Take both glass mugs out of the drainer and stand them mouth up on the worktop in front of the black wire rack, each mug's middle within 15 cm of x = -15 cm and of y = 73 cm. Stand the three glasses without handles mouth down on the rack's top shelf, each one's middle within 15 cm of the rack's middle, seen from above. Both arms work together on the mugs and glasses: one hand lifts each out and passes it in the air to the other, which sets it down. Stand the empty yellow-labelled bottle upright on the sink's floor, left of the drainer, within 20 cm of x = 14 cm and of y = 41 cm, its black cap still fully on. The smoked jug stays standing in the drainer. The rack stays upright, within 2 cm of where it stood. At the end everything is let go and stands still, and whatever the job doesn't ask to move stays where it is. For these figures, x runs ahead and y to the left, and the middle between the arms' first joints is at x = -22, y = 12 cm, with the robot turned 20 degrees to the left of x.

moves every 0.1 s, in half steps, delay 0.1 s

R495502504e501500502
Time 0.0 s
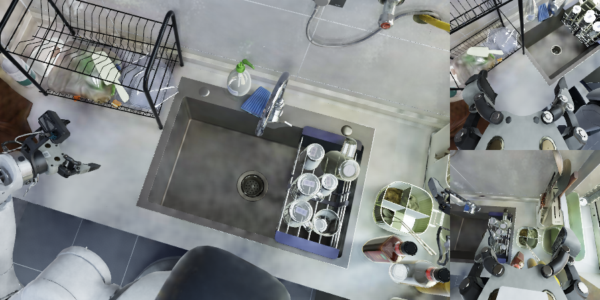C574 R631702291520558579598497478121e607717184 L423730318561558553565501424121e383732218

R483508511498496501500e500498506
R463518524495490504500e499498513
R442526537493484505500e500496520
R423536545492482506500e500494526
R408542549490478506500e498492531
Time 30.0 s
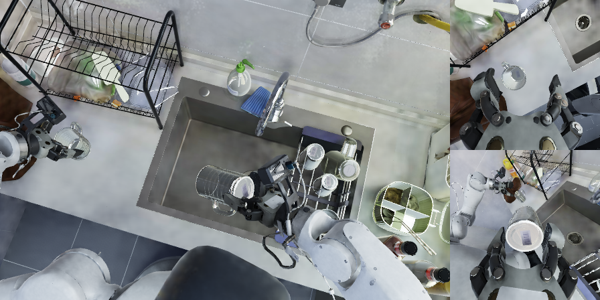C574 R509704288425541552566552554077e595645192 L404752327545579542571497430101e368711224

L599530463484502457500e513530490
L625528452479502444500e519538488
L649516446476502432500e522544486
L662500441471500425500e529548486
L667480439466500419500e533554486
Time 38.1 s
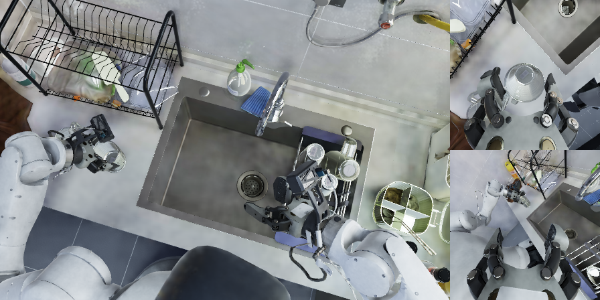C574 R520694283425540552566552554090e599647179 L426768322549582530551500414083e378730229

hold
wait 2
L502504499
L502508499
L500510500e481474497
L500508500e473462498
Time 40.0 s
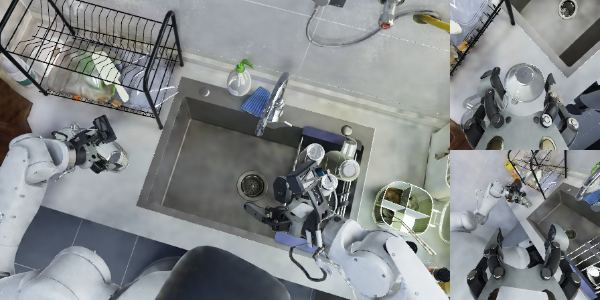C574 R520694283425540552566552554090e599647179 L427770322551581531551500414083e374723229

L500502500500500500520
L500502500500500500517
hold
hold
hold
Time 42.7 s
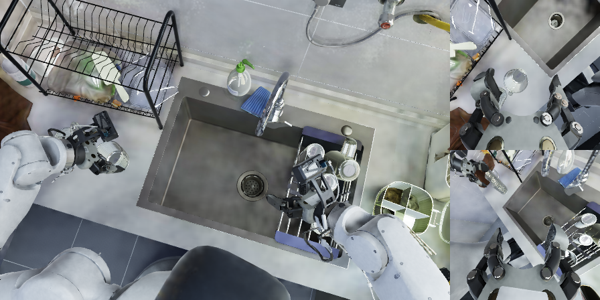C574 R539727291442564550580534549090e596647192 L434751318551581531551501414101e368713230

R627716471475480441500e472522603
R624696455476474443500e469530597
R614666446477470449500e469534587
R598630448479470459500e470532573
R574592458484476468500e474528557
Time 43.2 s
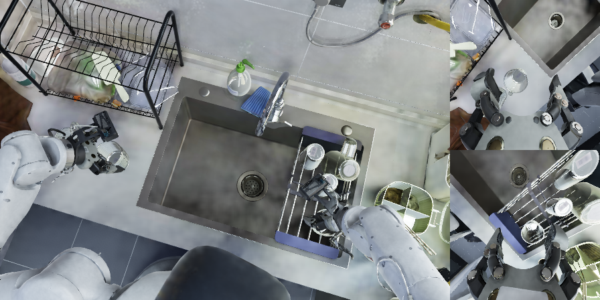C574 R571774283473592527578504562090e590652214 L434751318551581531551501414101e368713230

R543554473490484480500e484518535
R514524488494492492500e492508516
R504506498
hold
hold
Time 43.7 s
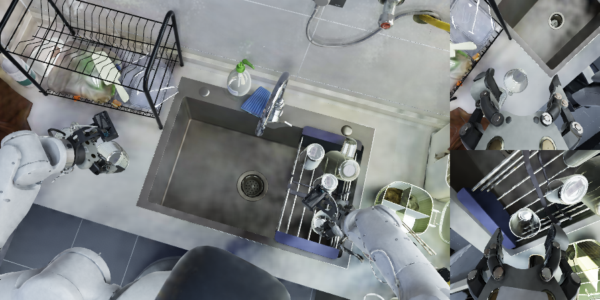C574 R579784278482596520572499569090e587656221 L434751318551581531551501414101e368713230

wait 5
R498514501500500500515
R498528501500500500515
R496536500501500502510
R496532500
R498526501
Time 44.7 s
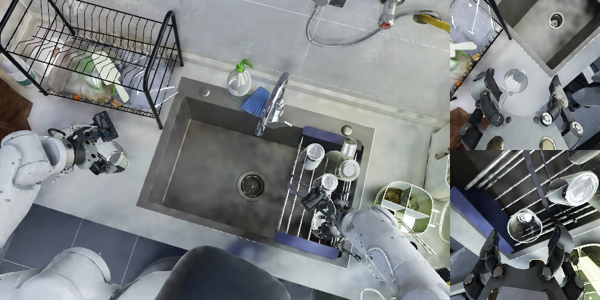C574 R579790278482596519572499570105e587660223 L434751318551581531551501414101e368713230

R499520503
R499518503
R498516501
R498514501
R499514503
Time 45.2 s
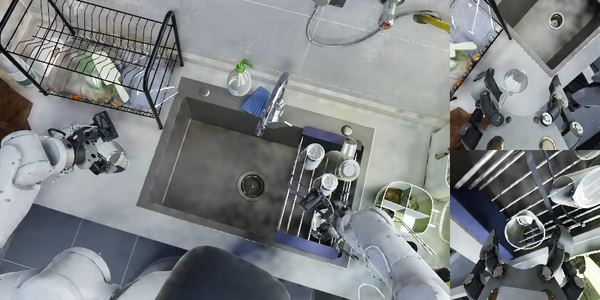C574 R579794278482596519572500569105e588663225 L434751318551581531551501414101e368713230

R499514503
R497508503
R496502502
R497498503
R497498503
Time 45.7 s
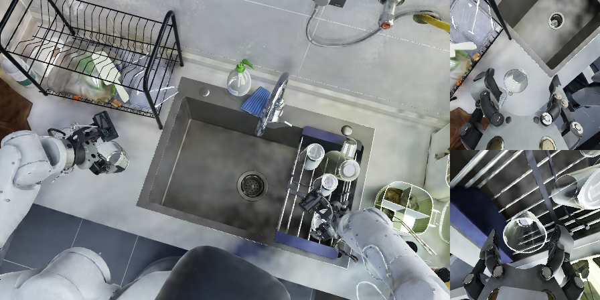C574 R579796278482596520572499570105e588665226 L434751318551581531551501414101e368713230

hold
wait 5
R500500500500500500460
R500500500500500500460
R500500500500500500460
R500500500500500500460
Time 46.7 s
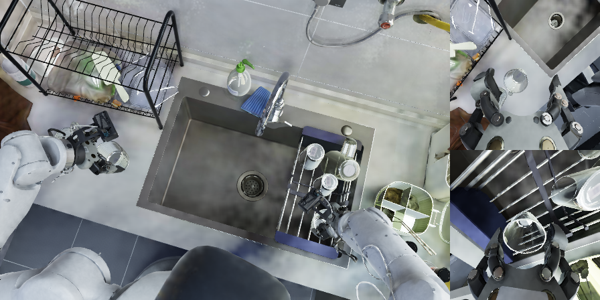C574 R579796278482596520572499570087e588665226 L434751318551581531551501414101e368713230

R500500500500500500460
R500500500500500500460
R500482500
R500464500
R503424501
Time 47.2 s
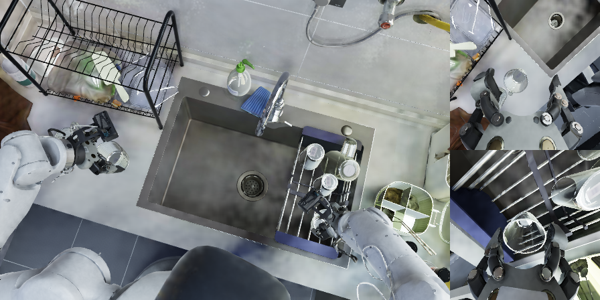C574 R578793278482596519572500570087e587661224 L434751318551581531551501414101e368713230

R504396500
R503380507
R499380507504500500490
R472390516511492511490
R448400522518488518490
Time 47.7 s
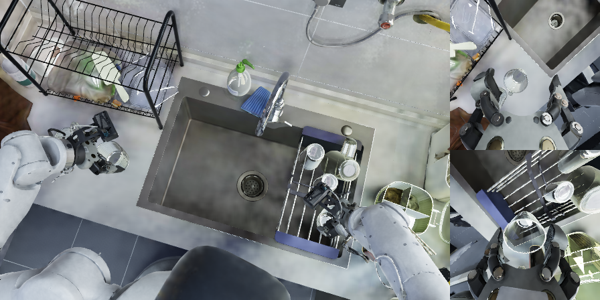C574 R575767279478595521570501571087e585647214 L434751318551581531551501414101e368713230

R431420527523484523490
R424434525522482526490
R419440525522482527490
R422440526522482527490
R419440525522482527490
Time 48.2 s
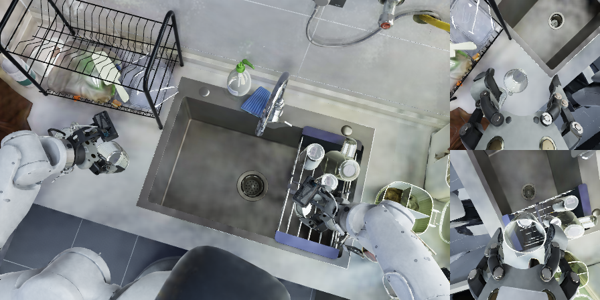C574 R555749285454583533558500582087e588644206 L434751318551581531551501414101e368713230

R420442527522482527490
R419444523522482527490
R421444524522482527490
R421442524523482529490
R421442524523482529490
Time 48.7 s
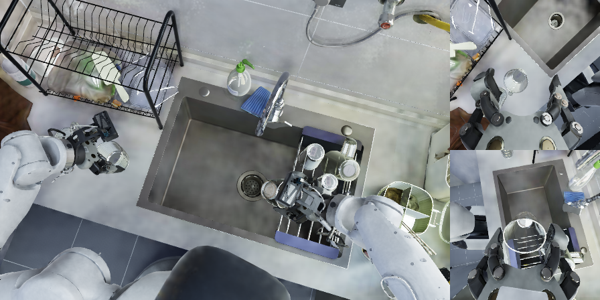C574 R534735292430561538544495590087e592648205 L434751318551581531551501414101e368713230

R422442526522482527490
R422442526522482527490
R429450523519484525490
R439460519515486520490
R466478512508492510490
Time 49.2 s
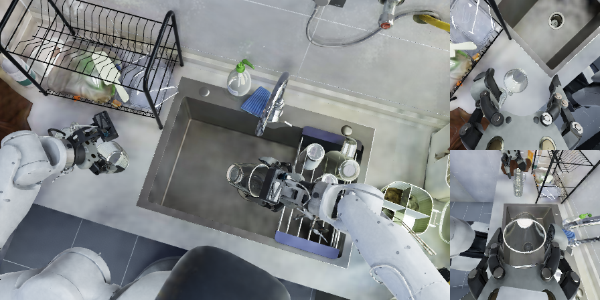C574 R515721297414537535532487594087e594654210 L434751318551581531551501414101e368713230

R489492505
R501500502
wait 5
L510500498498498494500e502502499
L536500487492496482500e505510496
L572498474484492461500e509520490
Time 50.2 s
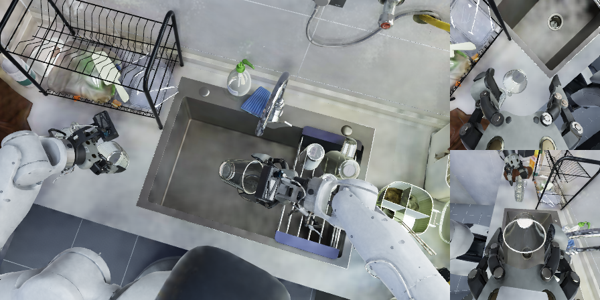C574 R514720298413536534531486594087e594655212 L437751317555578529552496415101e369715229

L603488466473488442500e515530485
L620474465465482428500e521538483
L625458472457476418500e526546480
L621446479450472412500e533550480
L612438492441468412500e537554480
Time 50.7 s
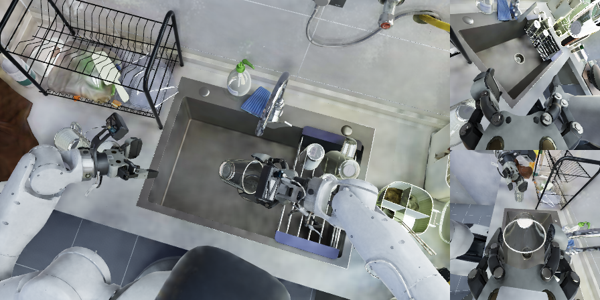C574 R514720298413536534531486594087e594655212 L466741310589537524544437436101e375723226

L597440503433468413500e543556480
L584450510427470418500e547556483
L577470513421474425500e550554485
L575488508420482434500e551550487
L575504499422488444500e552546489
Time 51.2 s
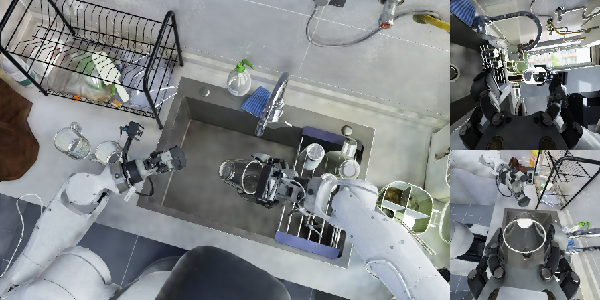C574 R514720298413536534531486594087e594655212 L487730314591494541492400503101e385735221

L578514489426496453500e549540493
L578516478434504462500e546534496
L571514472447506472500e538528497
L555510475462506481500e529520497
L535504481478506490500e519512499
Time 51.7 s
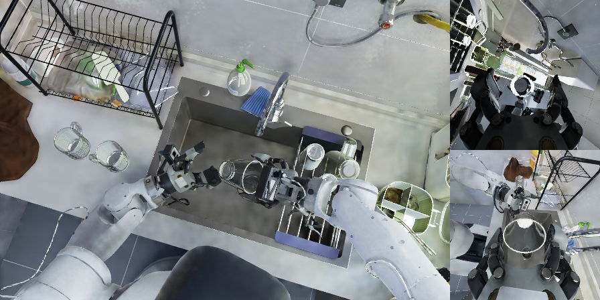C574 R514720298413536534531486594087e594655212 L503735310589491545465423553101e395743220

L515498494493502494500e509506501
L504496500
hold
hold
hold
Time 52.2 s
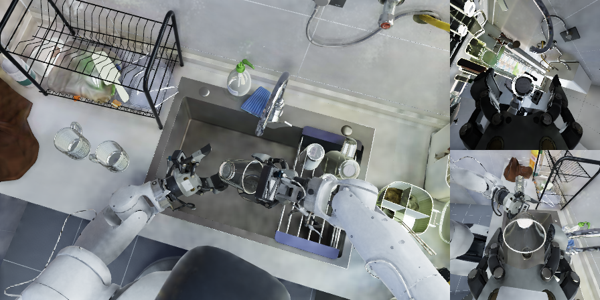C574 R514720298413536534531486594087e594655212 L505734309589491545464425556101e397744220

L517488493500500500489
L531476487500500500489
L543462480500500500492
L547458478
L542462480
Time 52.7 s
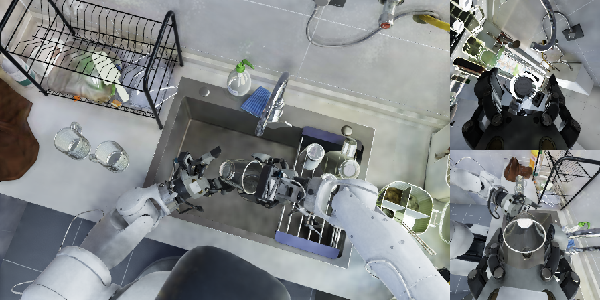C574 R514720298413536534531486594087e594655212 L513729306589492546464425556091e400746220

L531472485
L516486491501502497460
L505494496501502497460
L500498500500500500460
L499498503500498500460
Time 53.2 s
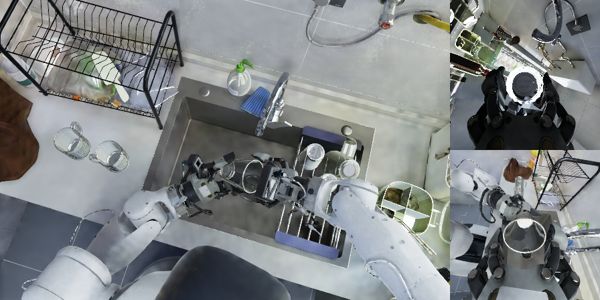C574 R514720298413536534531486594087e594655212 L517726304589491544464425556069e403748221

L499498503500500500460
L499498503500500500460
hold
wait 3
R499502498500500500516
R499502498500500500516
